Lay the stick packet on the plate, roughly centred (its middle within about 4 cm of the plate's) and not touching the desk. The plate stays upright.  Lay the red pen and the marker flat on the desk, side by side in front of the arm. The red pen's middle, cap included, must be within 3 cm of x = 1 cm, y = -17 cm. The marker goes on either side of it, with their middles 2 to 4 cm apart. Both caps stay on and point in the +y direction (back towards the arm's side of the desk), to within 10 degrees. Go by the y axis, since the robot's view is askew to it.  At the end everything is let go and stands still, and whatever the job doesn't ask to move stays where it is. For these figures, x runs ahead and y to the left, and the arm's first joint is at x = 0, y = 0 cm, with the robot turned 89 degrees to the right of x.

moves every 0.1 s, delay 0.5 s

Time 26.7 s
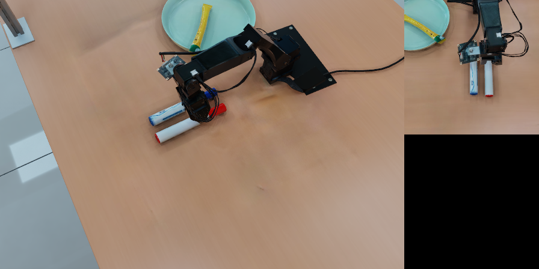C563 R498626322507599508548504412025

R502493502494501508500
R500498502498501503500
R499500501
hold
hold
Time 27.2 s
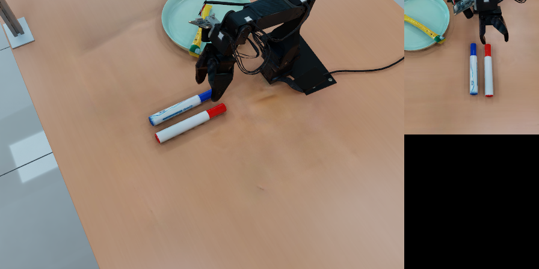C563 R500611324459587474549497413033

hold
hold
hold
hold
hold
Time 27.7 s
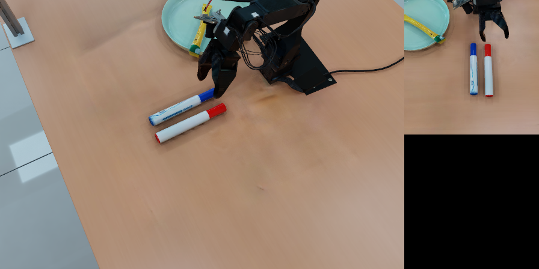C563 R500610324455585471549496413033

hold
hold
hold
hold
hold
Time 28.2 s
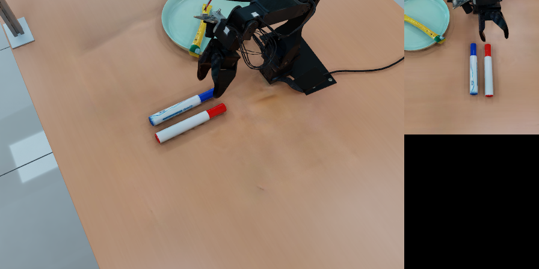C563 R500610324455584471549496413033

done
